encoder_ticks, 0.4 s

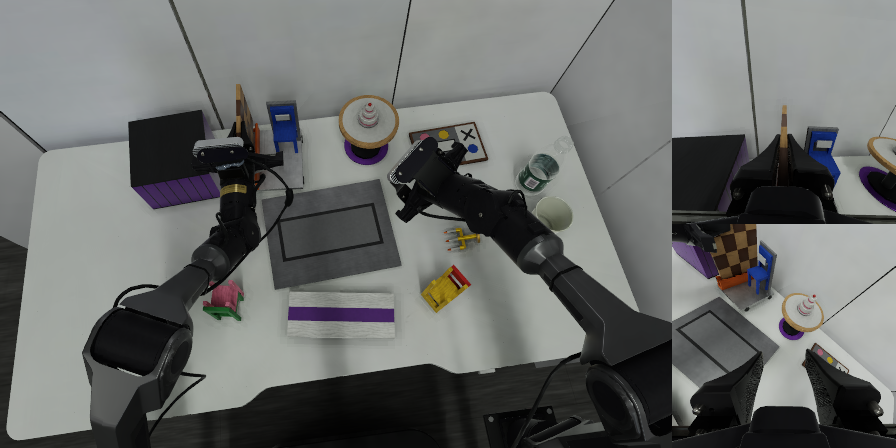R joints 14 101 -68 26 17 -56, 458 -156 177, 67 31 -68, 63 -72 29, 53. L joints -24 127 -79 -31 -44 22, 586 134 170, 99 -5 -9, -5 -100 0, 8. Camera 109 12 860, 36 -4 -93, -12 -99 0
2210,3192,1274,2343,2244,1413,53,1771,3497,1148,1695,1552,2298,8

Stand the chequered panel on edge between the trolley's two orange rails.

2210,3192,1274,2343,2244,1413,53,1772,3501,1154,1711,1546,2289,0
